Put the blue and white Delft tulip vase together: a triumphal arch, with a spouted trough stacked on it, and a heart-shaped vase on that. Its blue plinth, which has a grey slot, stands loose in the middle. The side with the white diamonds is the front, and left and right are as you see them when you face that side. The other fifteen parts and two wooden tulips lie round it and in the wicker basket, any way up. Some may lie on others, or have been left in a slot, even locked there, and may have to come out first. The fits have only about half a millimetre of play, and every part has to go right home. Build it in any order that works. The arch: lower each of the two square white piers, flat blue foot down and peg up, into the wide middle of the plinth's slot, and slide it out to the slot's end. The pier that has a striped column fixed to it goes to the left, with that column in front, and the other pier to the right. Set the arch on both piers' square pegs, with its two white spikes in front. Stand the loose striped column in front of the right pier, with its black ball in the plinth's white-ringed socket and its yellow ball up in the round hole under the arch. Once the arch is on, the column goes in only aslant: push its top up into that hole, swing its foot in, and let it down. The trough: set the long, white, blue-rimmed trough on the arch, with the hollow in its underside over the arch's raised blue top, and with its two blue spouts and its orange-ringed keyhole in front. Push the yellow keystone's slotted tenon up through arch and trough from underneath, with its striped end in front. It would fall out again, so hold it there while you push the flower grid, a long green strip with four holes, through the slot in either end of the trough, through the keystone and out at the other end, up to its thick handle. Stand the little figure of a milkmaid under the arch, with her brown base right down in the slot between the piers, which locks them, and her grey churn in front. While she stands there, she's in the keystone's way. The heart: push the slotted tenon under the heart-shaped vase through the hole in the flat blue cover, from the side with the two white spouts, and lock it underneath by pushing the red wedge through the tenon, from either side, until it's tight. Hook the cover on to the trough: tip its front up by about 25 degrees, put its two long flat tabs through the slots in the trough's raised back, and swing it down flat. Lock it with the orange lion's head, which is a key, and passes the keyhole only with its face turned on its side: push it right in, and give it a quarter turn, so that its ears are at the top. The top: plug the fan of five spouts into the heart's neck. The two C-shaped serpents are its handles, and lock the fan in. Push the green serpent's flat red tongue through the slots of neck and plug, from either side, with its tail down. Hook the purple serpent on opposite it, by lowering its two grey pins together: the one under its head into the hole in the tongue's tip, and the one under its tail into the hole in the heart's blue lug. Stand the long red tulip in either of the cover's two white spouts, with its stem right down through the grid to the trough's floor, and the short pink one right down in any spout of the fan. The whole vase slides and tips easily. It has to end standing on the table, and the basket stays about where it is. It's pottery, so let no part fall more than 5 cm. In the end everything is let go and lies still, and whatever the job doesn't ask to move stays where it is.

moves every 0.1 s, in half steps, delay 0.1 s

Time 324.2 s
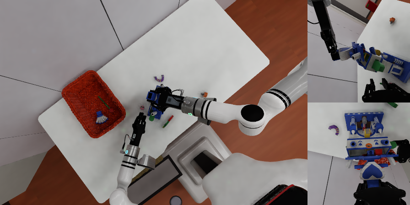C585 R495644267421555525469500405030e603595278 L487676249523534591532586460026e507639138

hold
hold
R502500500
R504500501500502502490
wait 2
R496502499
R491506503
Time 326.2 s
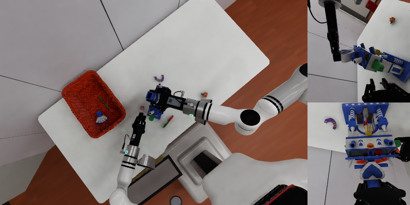C585 R495645267414542528469499405030e610608273 L487676249523534591532586460026e507639138

hold
R507498497504500511490
R513498496508500522490
R519500495508502526490
R519500497508502526490
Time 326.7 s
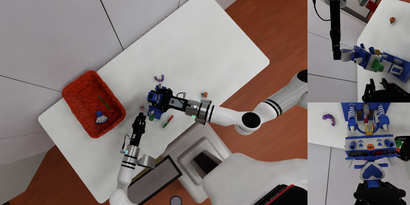C585 R496645266410532530469499405030e616615269 L487676249523534591532586460026e507639138

R517502497508502524490
R515504497506500521490
R513504496505500517490
R513502496507500516490
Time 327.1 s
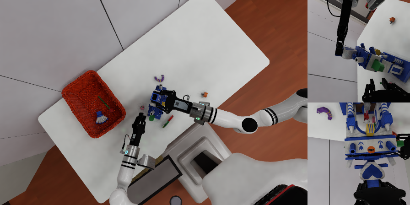C585 R499645265406515531469498405030e627626257 L487676249523534591532586460026e507639138

R513502496507500518490
R513504496507502516490
R507502497505502507490
hold
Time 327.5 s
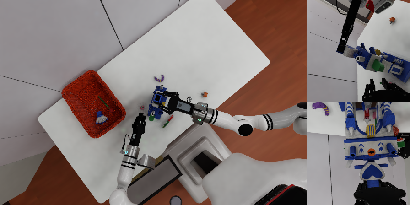C585 R502646265405503532468498405030e632632248 L487676249523534591532586460026e507639138

hold
hold
R500500502500500500519
R500500502500500500519
R500500502500500500515
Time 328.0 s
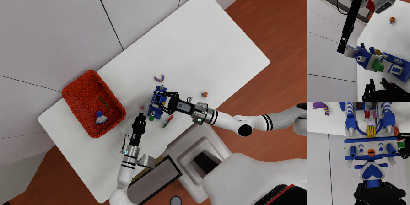C585 R502646265405502532468499405038e632632247 L487676249523534591532586460026e507639138

hold
hold
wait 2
R513500496
R526500492
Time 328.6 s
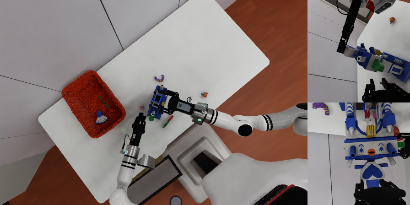C585 R502645264405502531468499405047e633632247 L487676249523534591532586460026e507639138

R532502494
R529502495
R523500496
R519500497
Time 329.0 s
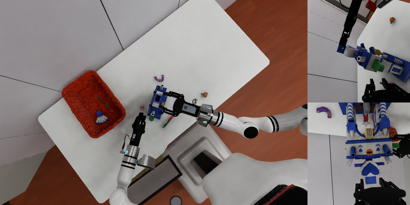C585 R507645263405502531469498405047e637631247 L487676249523534591532586460026e507639138

R517500497
R517502497
R517502497
R514502499
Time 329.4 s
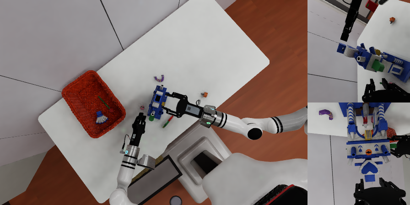C585 R510645262405502531468498405047e639630246 L487676249523534591532586460026e507639138

R508500499
R504500501
hold
hold
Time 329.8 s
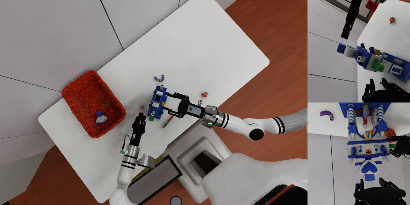C585 R512645261405502532468499405047e641629247 L487676249523534591532586460026e507639138

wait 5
R512510502516498493495
R524520504531496485495
R529524507533496484500
R529524507533498484500
R529524507534498482500
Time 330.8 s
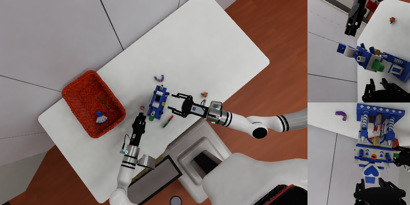C585 R516649262405505530472521407043e644627248 L487676249523534591532586460026e507639138

R529526507534496482500
R529524507534496482500
R529524507534496482500
R528524505531496483500
